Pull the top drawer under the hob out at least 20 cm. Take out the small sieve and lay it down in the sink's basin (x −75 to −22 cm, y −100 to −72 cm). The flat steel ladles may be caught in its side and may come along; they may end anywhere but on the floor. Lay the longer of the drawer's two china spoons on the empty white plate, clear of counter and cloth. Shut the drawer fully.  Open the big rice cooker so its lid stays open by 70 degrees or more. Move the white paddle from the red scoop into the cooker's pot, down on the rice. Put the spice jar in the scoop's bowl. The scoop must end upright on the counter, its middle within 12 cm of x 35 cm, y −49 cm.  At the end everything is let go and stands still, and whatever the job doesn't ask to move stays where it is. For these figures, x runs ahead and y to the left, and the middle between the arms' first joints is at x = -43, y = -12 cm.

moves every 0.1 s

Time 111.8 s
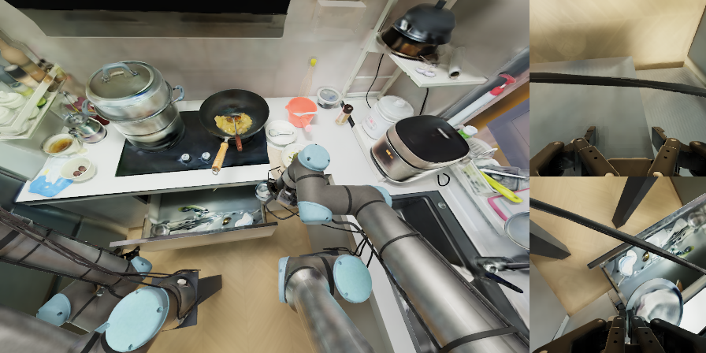C563 R525668315481598505412481543005 L358727271497578562400500495077

R616484497493533495495 L492499545
R617487495494533495495 L491499553
R617490493496533496495 L490498561
R617492491496533496495 L490498567
R617495488498533495495 L490498570500497500500
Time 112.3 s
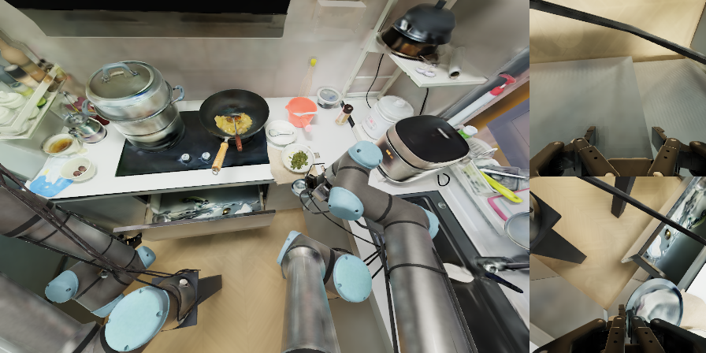C563 R560664314488599505432488572005 L356727287497579562400500495077

R617498486498534495495 L490498572500495500500
R617501485499534495495 L489498573500493500500
R617504483500534495495 L489498574500491500500
R617508481502534496495 L490498571500491500500
R617511479503533496495 L490498568500491500500
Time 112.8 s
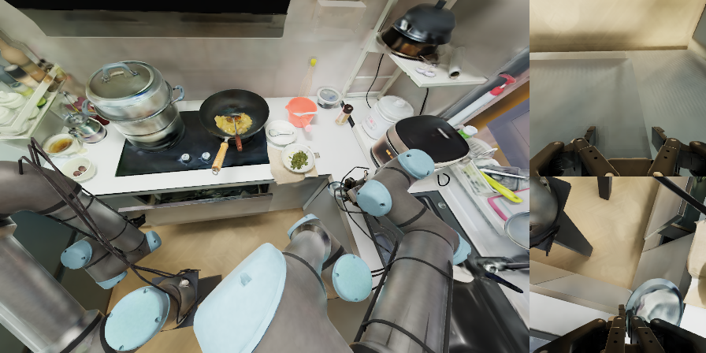C563 R596664310495600508461491591005 L353727308493579561401500488077

R617514478504533496495 L491498561500493500500
R616517477504533496495 L492498555500495500500
R615521476505533496495 L493498546
R615522476506533496495 L494498538
R615526476507533496495 L496498529
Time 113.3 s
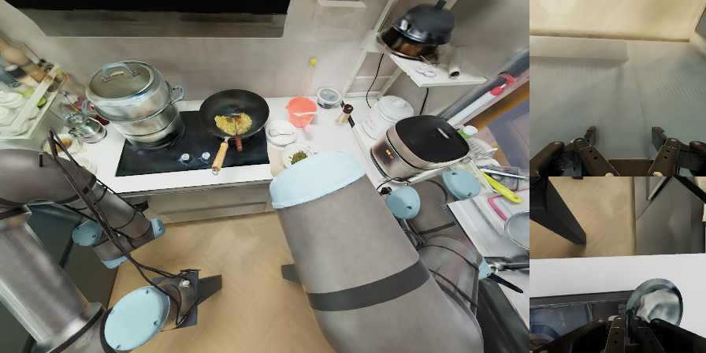C563 R630670304502599513494487599005 L351727324490579560401501483077

R614529477507532497495 L497498522
R613533477507532497495 L497498516
R612536478508531498495 L498498513
R610542479508530498495 L498498512
R607547479509529498495 L498498511
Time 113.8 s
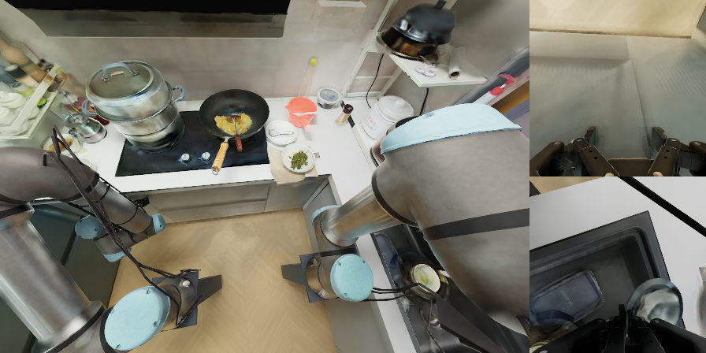C563 R664680297511598519525479594005 L350727329490579560402500483077

R599557481508527498495 L498498509
R592566483508525499495 L499498506
R574577486507520499495 L499498504
R558585489505516499495 L499498503
R538588493504510500495 L499498502
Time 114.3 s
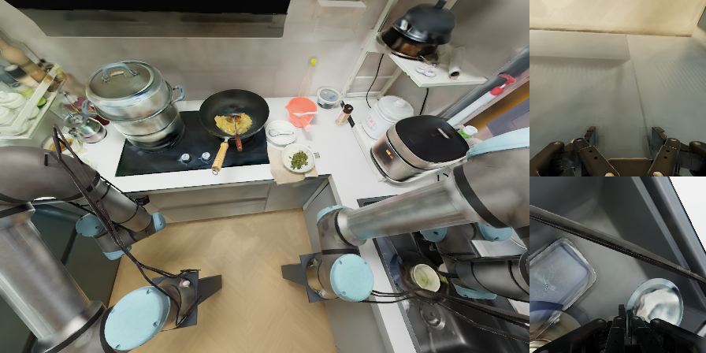C563 R690700293517596523547472584005 L350727330490579560402501483077

R522588496502506500495 L499498502
R511582498501503500495 L499498502
R505576499 L499498502
R502561499 L499498502
R501548500 L499498502
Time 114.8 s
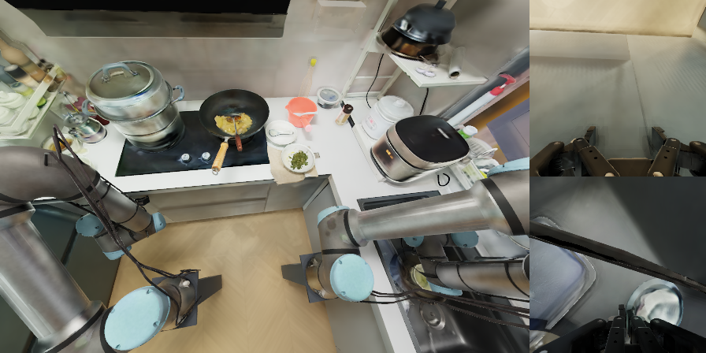C563 R694723292518595524550470582004 L350727330490579560402501483077

R500532500 L499498502
R500519500 L499498502
R500511500 L499498502
R500505500 L499498502
R500503500 L499498502
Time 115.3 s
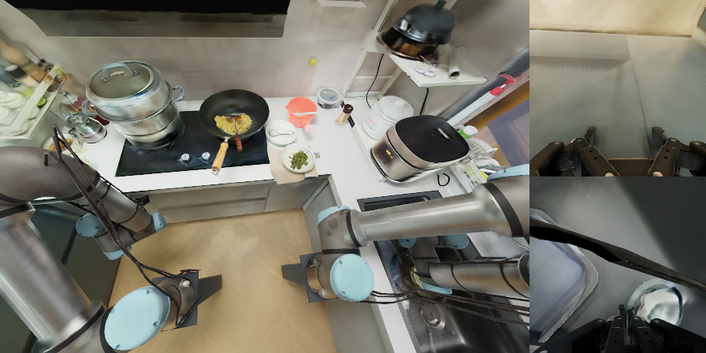C563 R694729292518595524550470582005 L350727330490579560402501483077

L499498502
L499498502
L499498502
L499498502
L499498502
L499498502
R500501500 L501498491
R500503500 L502497481
R500504500 L504491465
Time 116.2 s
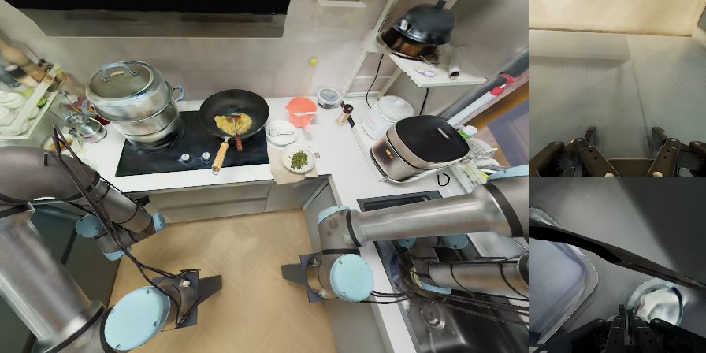C563 R694730292518595524550470581005 L350727329490579561402500483077

R500504500 L506487451
R500504500500500500529 L507480445
R500503500500500500529 L507474442
R500502500500500500529 L507474449
R499502500500500500529 L506476456
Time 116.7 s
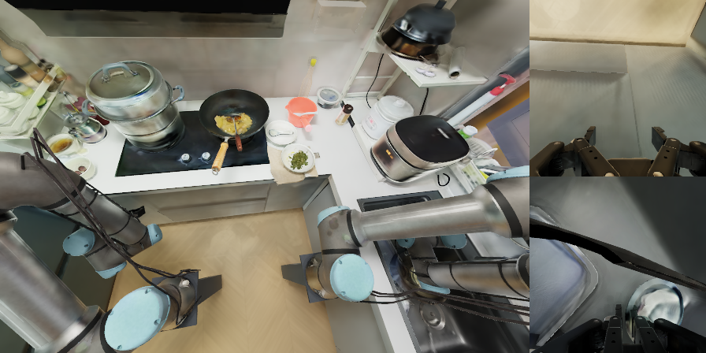C563 R694731292518595524550470581020 L352722313490579560402501483077

R498492498500500500521 L504483470
R496482495500500500506 L502489481
R490463495499499499500 L501493489
R485447495499498498500 L500496495
R474431508496494494500 L500497497
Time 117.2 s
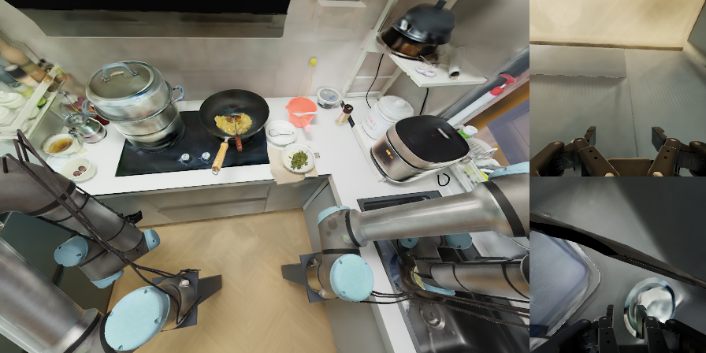C563 R692724291519595523549470582033 L353718307490579560402501483077

R464421520494490490500 L499498499
R454416535491486487492
R447414545489483484492
R442415553488482482488
R439417558487481480488
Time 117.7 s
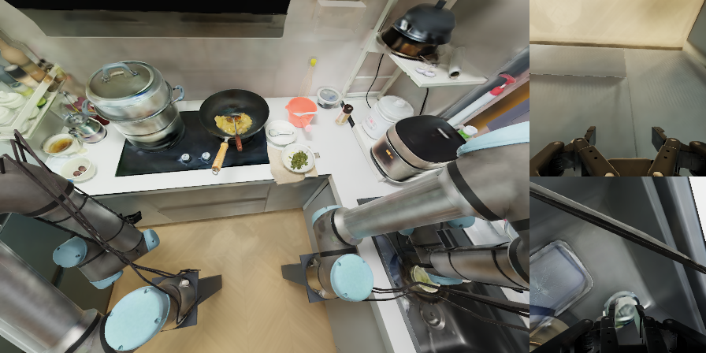C563 R679699301529594518533473590027 L353718307490579561402500483077

R437419562487481478488
R435421564487481476491
R434424567488481474489
R434425569489481472490
R436428573489482470489
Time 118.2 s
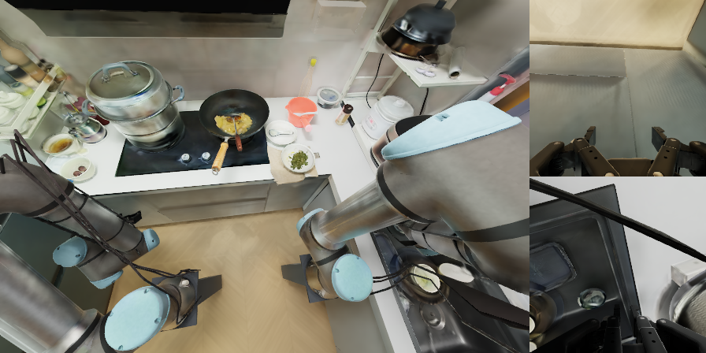C563 R661676321549586513508481598015 L353718307490579561402500483077

R439429577490482469491
R444432584491483467490
R450433589492484465492
R459440589493486466491
R467446587494487467493
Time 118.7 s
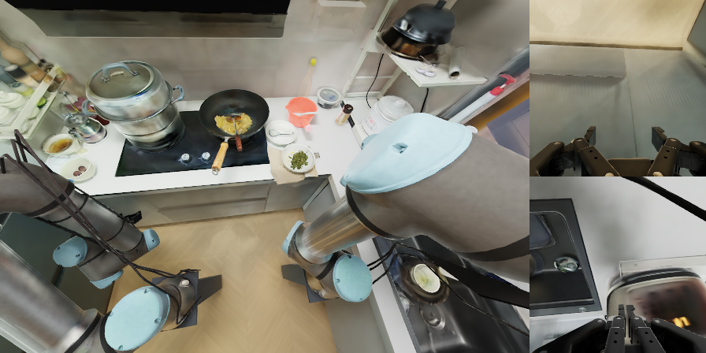C563 R646656346573567516486493599004 L353718307490579561402500483077

R481458573496490474494
R494468560497492479500
R508479542498495487500
R518488528499497492500
R517494516499499496500
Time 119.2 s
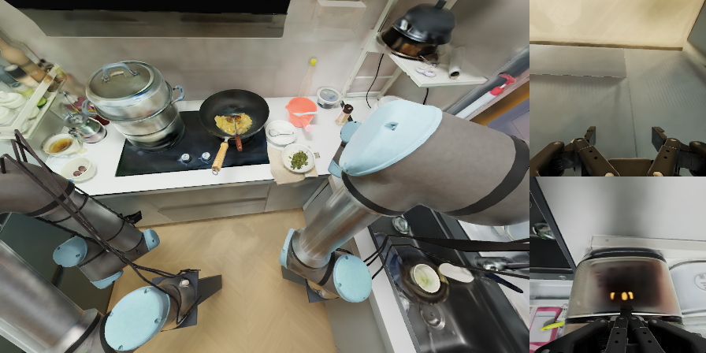C563 R645647363584551520477499597000 L353718307490579561402500483077

R513497509
R509499504
R505499502
R502499501
hold
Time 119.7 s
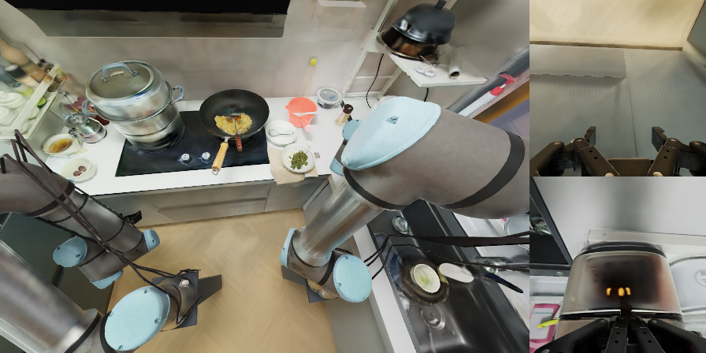C563 R647646365584550520477500597000 L353718307490579561402500483077

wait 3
R501500499
R502500500
R503500500
R503500500
R503500501
R503500501
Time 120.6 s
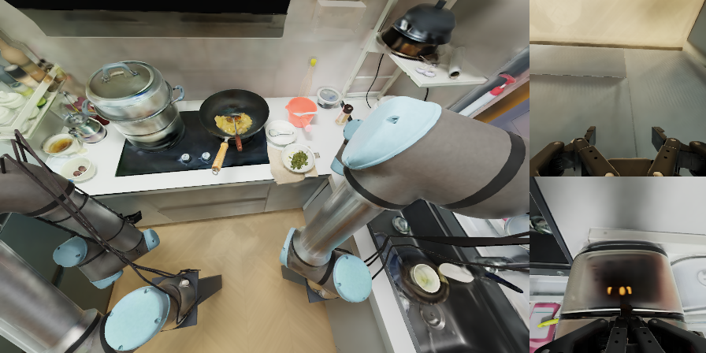C563 R648646365584550519477500597000 L353718307490579561402500483077

R503500501
R503500501
R503500502
R504500502
R504501502
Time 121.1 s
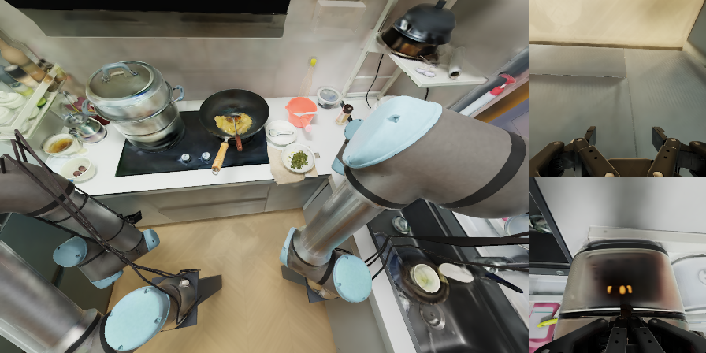C563 R649646365584550519477500597000 L353718307490579561402500483077

R503501501
R503501501
R503500501
R503500501
R503500502
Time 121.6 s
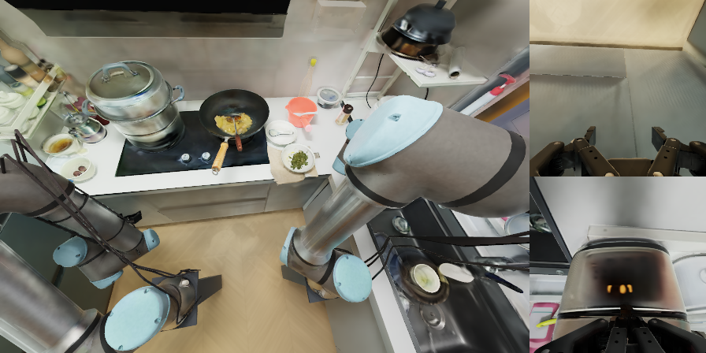C563 R650646365584550519478500597000 L353718307490579561402500483077

R502500501
R501501501
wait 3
R501498501
R502495502
R505489502501500498500
R507484502501500496500
R511475503502500492500
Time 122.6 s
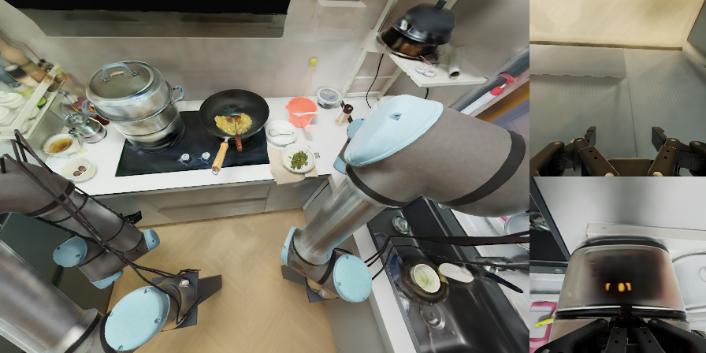C563 R651645366585550520477500597000 L353718307490579561402500483077

R514468503503500488500
R518459503504501486500
R521452504504501485500
R525442504503501489500
R528434505502501493500
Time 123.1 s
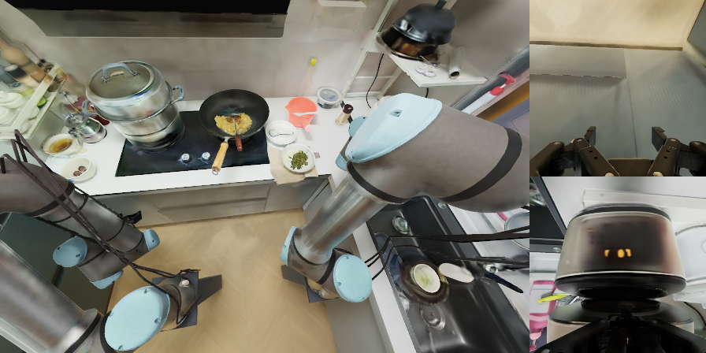C563 R657633367590538521477500597000 L353718307490579561402500483077

R535426507501500497500
R540419508
R549418510500500501500
R555419511
R563424513499500505500
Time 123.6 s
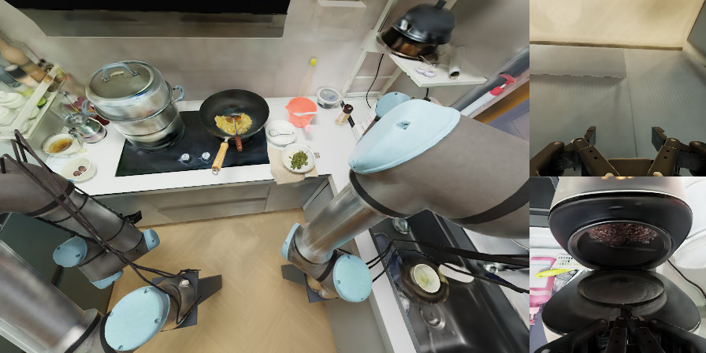C563 R670610370591537521477500597000 L353718307490579561402500483077

R569428514498500509500
R576437515497500512500
R580443516497500515500
R580454516497500515500
R579464516497500515500
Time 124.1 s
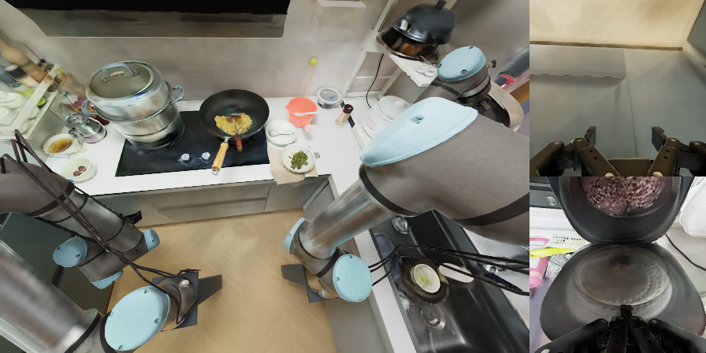C563 R693592376585548520477500597000 L353718307490579561402500483077

R567475513497501513500
R555483510498501510500
R537490506498501507500
R523494503499500504500
R512497502
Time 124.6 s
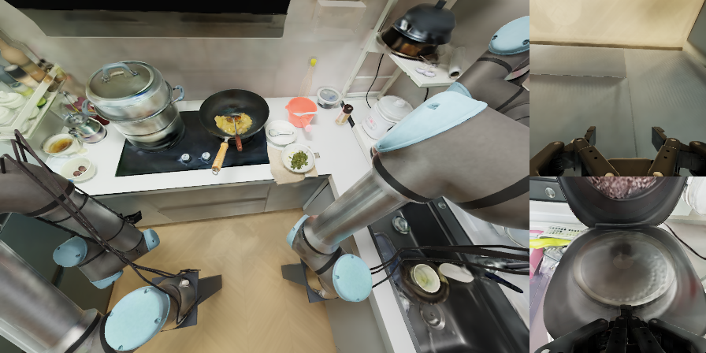C563 R708587379580557519477500597000 L353718307490579561402500483077

R506499501
R503500500
hold
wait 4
R490500498
R481500496
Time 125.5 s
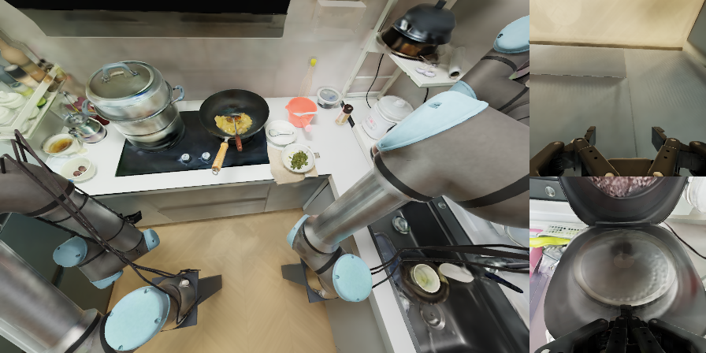C563 R709587379580557519477500597000 L353718307490579561402500483077

R465504497496498501500
R451507500492495501500
R433518507483489503514
R420528514475483504500
R410537521469477506507
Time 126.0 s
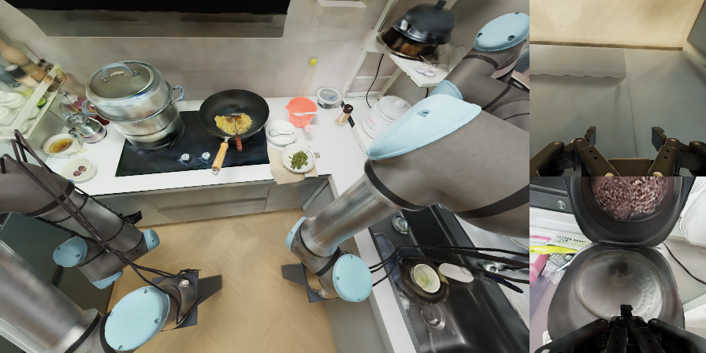C563 R694591380577561517470511595004 L353718307490579561402500483077

R404543526464473507507
R401546531462470508500
R401548534461467508500
R401549537462465509504
R402550540463464509507
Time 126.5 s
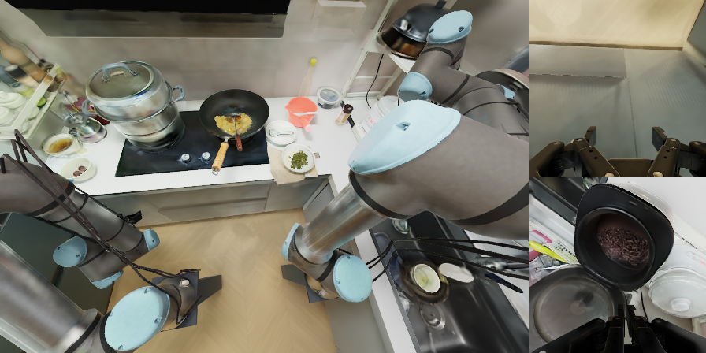C563 R665605390566574514441540570007 L353718307490579561402500483077

R404551544464463510511
R405551546465462511511
R406551548466461512510
R407551550468460512508
R407551552469459513509
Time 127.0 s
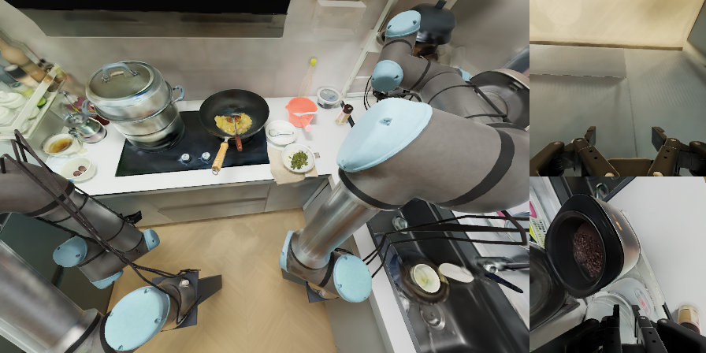C563 R637620404552585508416549524019 L353718307490579561402500483077

R408551553471458513507
R408551554472457514509
R408551554474456515507
R408552555475456516508
R409552555477455516507
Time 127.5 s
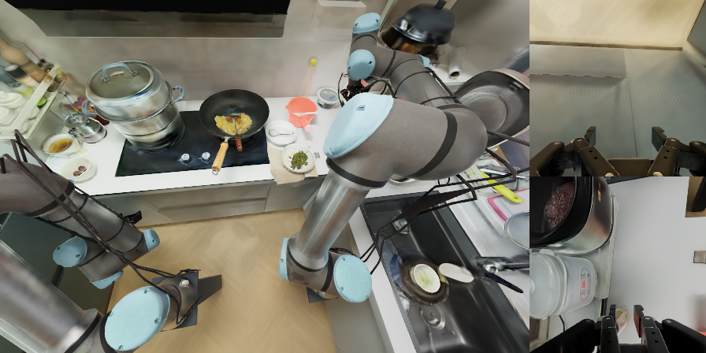C563 R610636420537593502411536471028 L353718307490579561402500483077

R409552556479454517508
R409552557480454517507
R414551554483456517508
R418550552485458517506
R431544543488464514506
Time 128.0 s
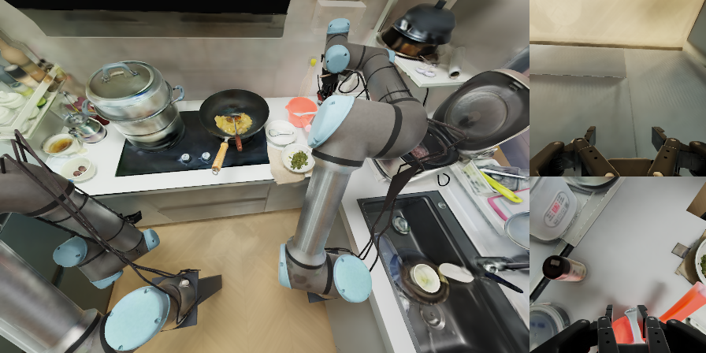C563 R584651437520598496431511429036 L353718307490579561402500483077

R442539536491470512500
R460533524494479509500
R474529515496486506500
R485520508498492503500
R491513504499496502500
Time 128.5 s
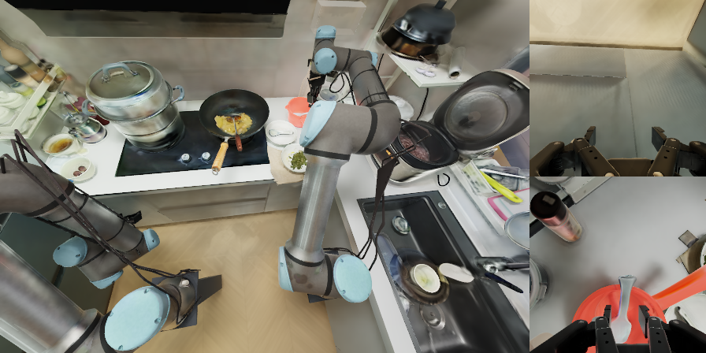C563 R573661444512599493447500415040 L353718307490579561402500483077

R495507502
R496504501
R497502501
R498501501
R498501500
hold
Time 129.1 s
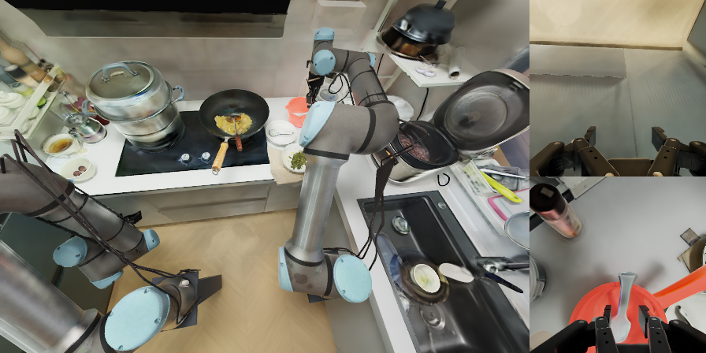C563 R572662444512599493448500415040 L353718307490579561402500483077

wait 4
R501508499498504498500
R501517499497508496500
R503531497497510496500
R505541497497510495500
R506541496498507497500
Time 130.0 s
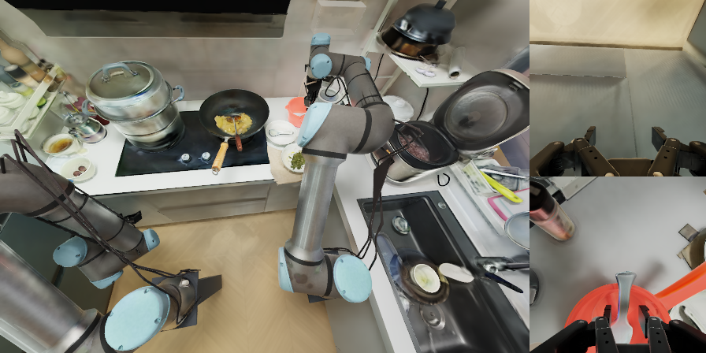C563 R572668444514598490442500418040 L353718307490579561402500483077

R506539496499505498500
R504529497499503499460
R504519498500502499460
R503511499500501499460
R503506499
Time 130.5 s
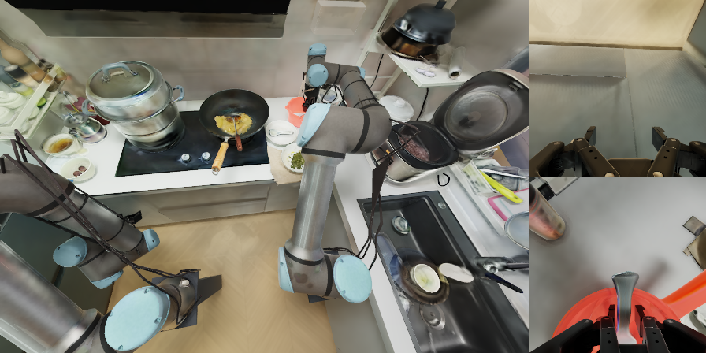C563 R573676443515598489440500420025 L353718307490579561402500483077

R503503500500500500470
R502502499500500500479
R502502499499500500479
R502502499499500500479
R502502499
R502502499
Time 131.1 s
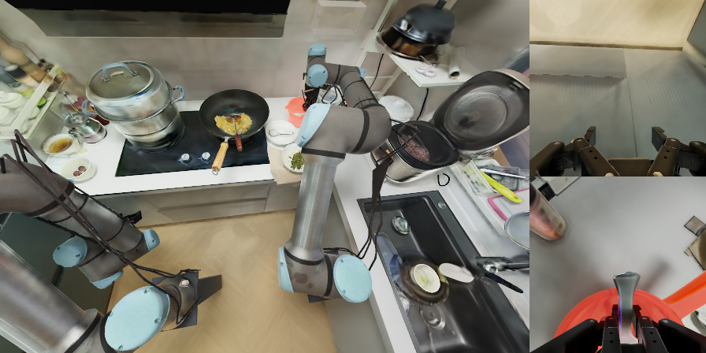C563 R573676443515598489440500420021 L353718307490579561402500483077

R502502499
R502502499
R501493499
R501485499
R502464499
R502444501
R507422497503502503490
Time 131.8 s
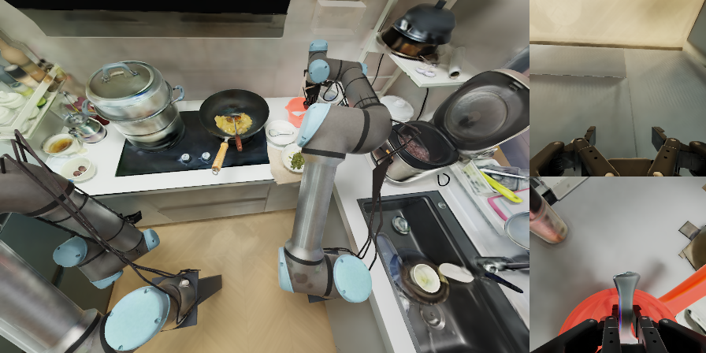C563 R573670443515598488440499420021 L353718307490579561402500483077

R511407493506503506490
R522404482510507511490
R532404474513509515490
R547414459513513515490
R558423449511516513490
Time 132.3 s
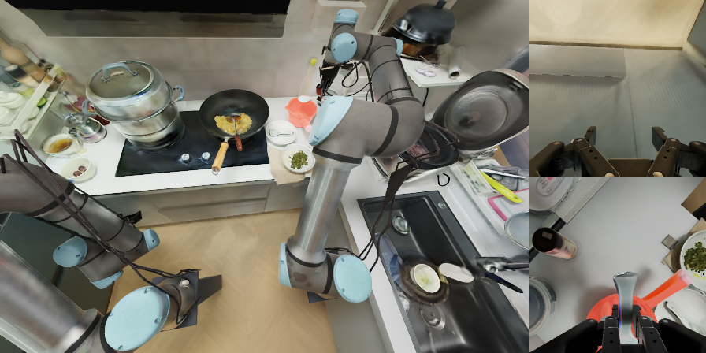C563 R581644437503600496434499425021 L353718307490579561402500483077

R569434439508519510490
R575442433504521506490
R580450428501522503490
R583455426499523501490
R585460425498523500490
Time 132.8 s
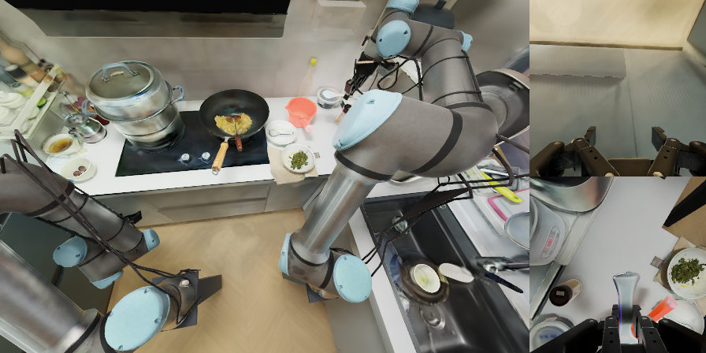C563 R603627417497600501420498440021 L353718307490579561402500483077

R587463424497523499490
R589466425496522498490
R591468426496522498490
R593471428495521497490
R595474429495521497490
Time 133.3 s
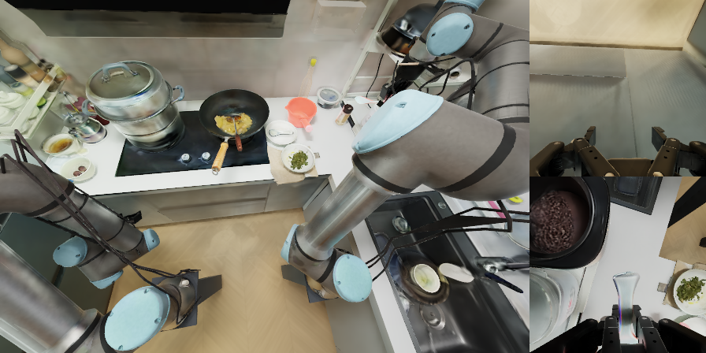C563 R630617396498600497408497460021 L353718307490579561402500483077

R598477431495520497490
R599479433495520497490
R601484435495519497490
R602488436495519497490
R599503440495518497490
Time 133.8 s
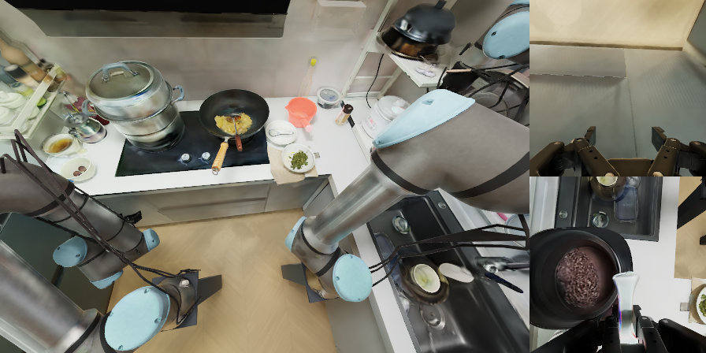C563 R659612376500600492402498480021 L353718307490579561402500483077

R596516443495517497490
R579536453495514498490
R564553462496511498490
R542566474497507499490
R526575483498504499490
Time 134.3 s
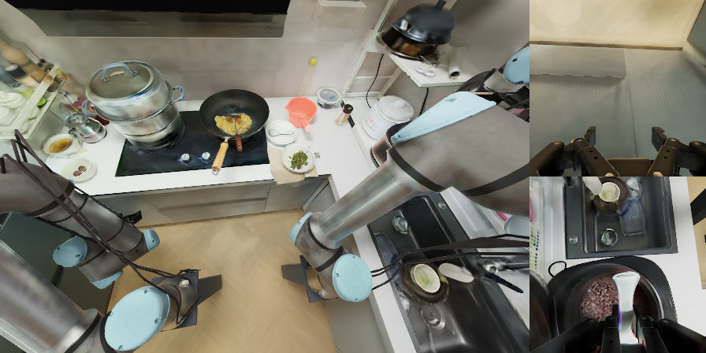C563 R682623363500599488400500493021 L353718307490579561402500483077

R514574490
R507572495
R504559497
R502547498
R501531498
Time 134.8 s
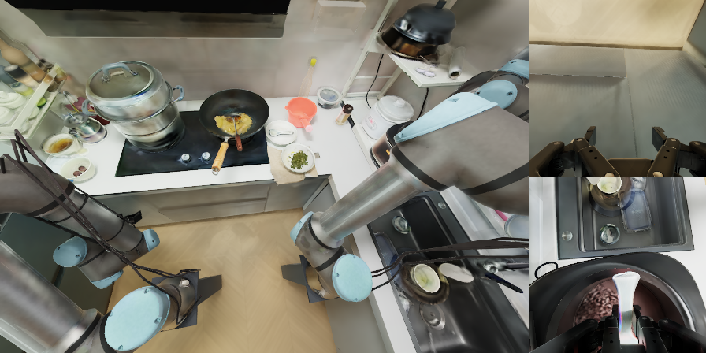C563 R684643361501599487400500494021 L353718307490579561402500483077

R501518498
R501510498
R502505499
R502502499
R502501499
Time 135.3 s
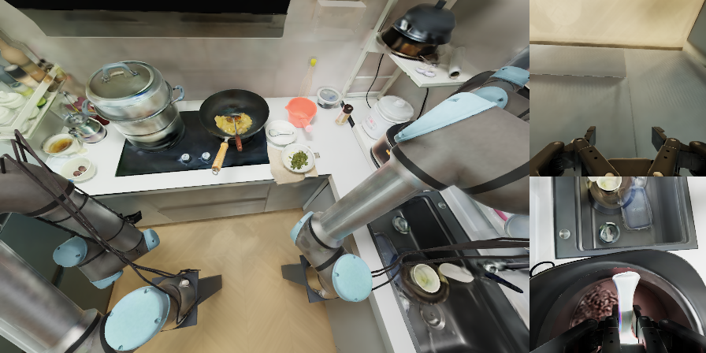C563 R684646361501599487400500494021 L353718307490579561402500483077

hold
hold
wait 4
R500500500500500500521
R500500500500500500521
R500500500500500500521
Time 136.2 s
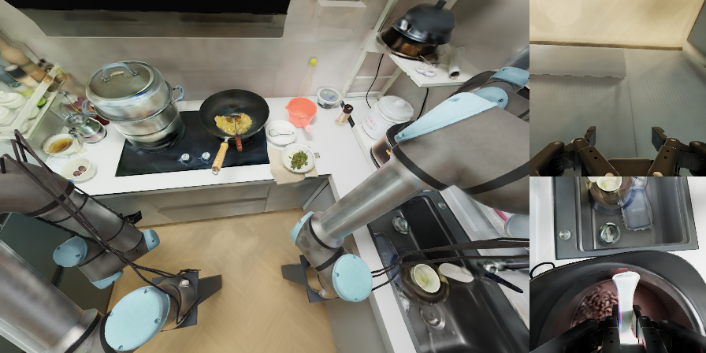C563 R684646361501599487400500494021 L353718307490579561402500483077

R500500500500500500521
R500491500500500500520
R500483500
R497471502501501500500
R494461503
